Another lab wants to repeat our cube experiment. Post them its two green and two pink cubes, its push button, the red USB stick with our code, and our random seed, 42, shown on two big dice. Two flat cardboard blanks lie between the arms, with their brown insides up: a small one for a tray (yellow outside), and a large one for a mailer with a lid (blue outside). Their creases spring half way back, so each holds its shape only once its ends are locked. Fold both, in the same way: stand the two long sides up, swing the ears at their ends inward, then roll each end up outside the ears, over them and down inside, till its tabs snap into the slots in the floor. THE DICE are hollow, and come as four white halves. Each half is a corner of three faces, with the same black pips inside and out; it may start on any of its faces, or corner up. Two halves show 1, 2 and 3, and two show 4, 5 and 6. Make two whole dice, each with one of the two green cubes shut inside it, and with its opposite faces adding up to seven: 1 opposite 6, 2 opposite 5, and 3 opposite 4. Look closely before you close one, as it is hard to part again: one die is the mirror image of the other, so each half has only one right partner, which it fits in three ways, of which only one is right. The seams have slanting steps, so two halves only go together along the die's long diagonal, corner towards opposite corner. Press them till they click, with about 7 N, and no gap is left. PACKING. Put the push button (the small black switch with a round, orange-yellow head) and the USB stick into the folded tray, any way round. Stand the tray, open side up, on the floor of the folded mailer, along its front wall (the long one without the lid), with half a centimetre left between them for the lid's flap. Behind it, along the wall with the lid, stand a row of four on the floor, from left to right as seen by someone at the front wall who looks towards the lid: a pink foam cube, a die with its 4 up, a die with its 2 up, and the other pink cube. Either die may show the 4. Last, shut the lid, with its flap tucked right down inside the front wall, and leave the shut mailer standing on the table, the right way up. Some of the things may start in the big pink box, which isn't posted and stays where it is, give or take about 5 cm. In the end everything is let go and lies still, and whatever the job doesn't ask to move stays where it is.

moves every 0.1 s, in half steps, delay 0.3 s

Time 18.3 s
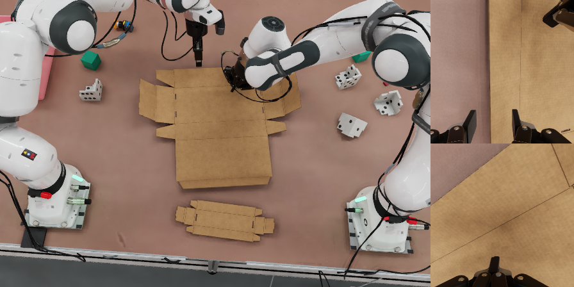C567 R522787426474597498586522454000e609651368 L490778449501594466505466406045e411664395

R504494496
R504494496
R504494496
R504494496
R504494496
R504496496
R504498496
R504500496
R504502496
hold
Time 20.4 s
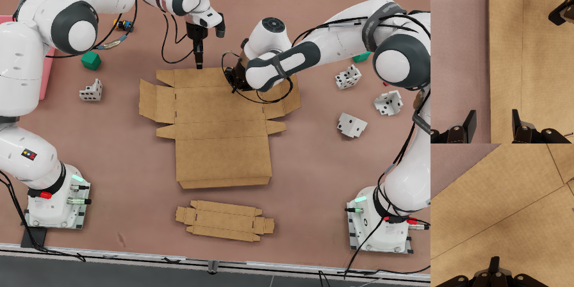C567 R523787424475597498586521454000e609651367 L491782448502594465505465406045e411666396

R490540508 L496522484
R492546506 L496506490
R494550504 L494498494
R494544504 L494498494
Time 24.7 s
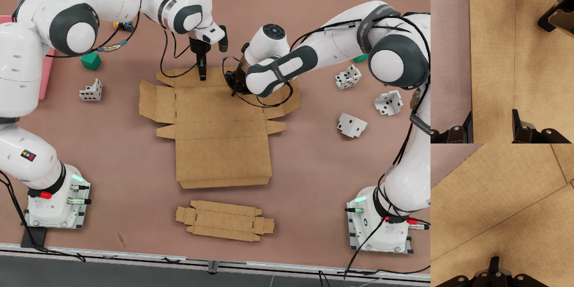C567 R523792424474596499586523454000e608653369 L494788441504596472506472404045e412662393

R502566494 L470488484504502506500
R502566494 L472492490504502506500
R502566494 L472492492504502506500
R502566494 L476490494504502506500
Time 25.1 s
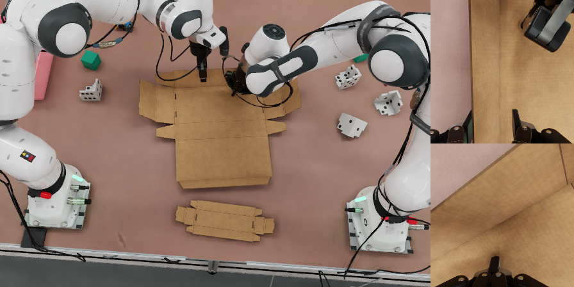C567 R523792424474596499586523454000e608653369 L494783437504597477505477403045e411655388

R502566494 L484490496
R502566494 L490490498
R502566494 L496494500
R502566494
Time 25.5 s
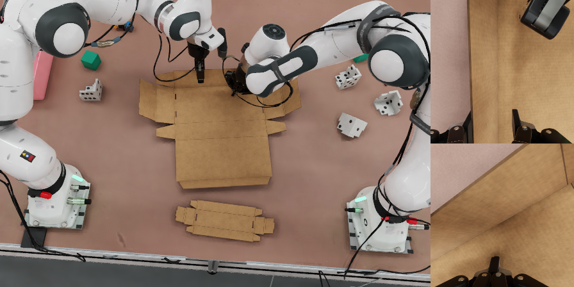C567 R523792424474596499586523454000e608653369 L491783436501598478505478403045e411654387

R502566494 L504502502
R502566494 L504504502
R502566494 L504504502
R502566494 L504504502
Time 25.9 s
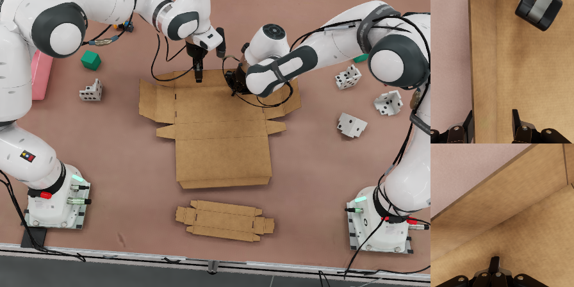C567 R523792424474596499586523454000e608653369 L490782435501598479505479402045e410652385

R502566494 L504504502
R502566494 L504504502
R502566494 L506504502
R502566494 L506504502
R502566494 L506504502
R502566494 L506504502
R502566494 L506504500
R502566494 L506504500
R502566494 L506504500
R502566494 L506504500
R502566494 L504502500498500498460
R502566494 L504502500498500498460
R502566494 L504500500498500498460
R502566494 L502500498498500500470
R502566494 L500500496498500500486
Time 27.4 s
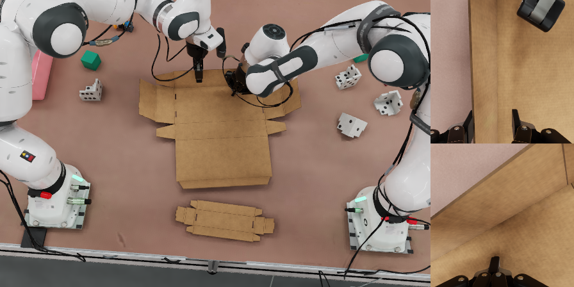C567 R523792424474596499586523454000e608653369 L490782436500598480505480402037e410653386

R502566494 L500498496
R502566494 L500498496
R502566494 L500498496
R502566494
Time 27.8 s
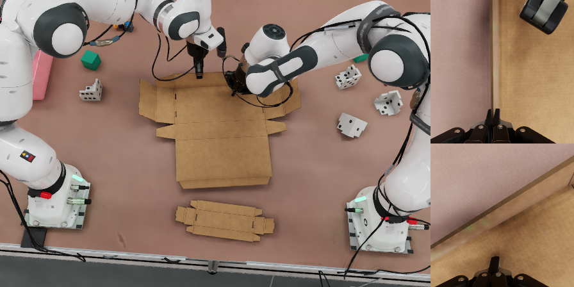C567 R523792424474596499586523454000e608653369 L491782436501598479505479402004e410653386

R502566494
R502566494
R502566494
R502566494
R502566494
R502566494
R502566494
R502566494
R502566494
R502566494
R502566494
R502566494
R502566494
R502566494
R502532496
R500500498
R526462498
R552424496 L500500504
R574388493 L496500512
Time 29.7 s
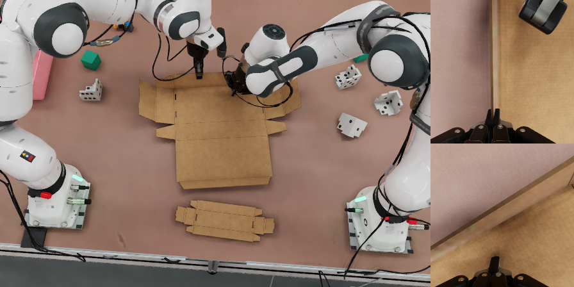C567 R523792424473596499586523454000e608652368 L491782435500598478506478403004e410653386

R590366487 L494502514
R596358481 L494502514
R596362477 L496502512
R566404477500494502500 L498502510
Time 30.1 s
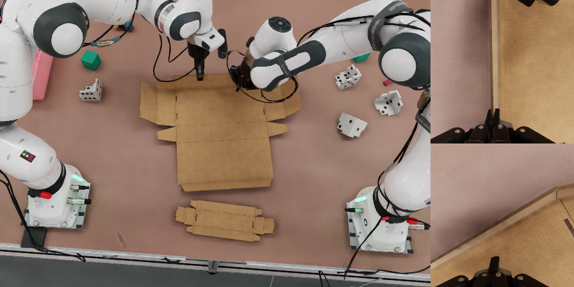C567 R528783425474597499585522453000e612647364 L491782434500597477505477403004e410653386

R536446482500494502500 L498502508
R510482484498494502500 L500502506
R494500488496494504500 L498502504
R488504494496494506500
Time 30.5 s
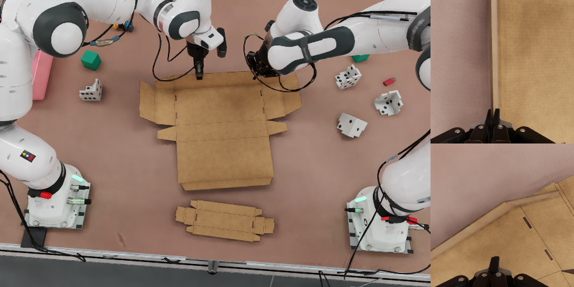C567 R541764425476597500585522452000e621635352 L491782435501597478506478403004e410653386

R486502498496494506500
R488500500498494506500
R490502502
R492502504
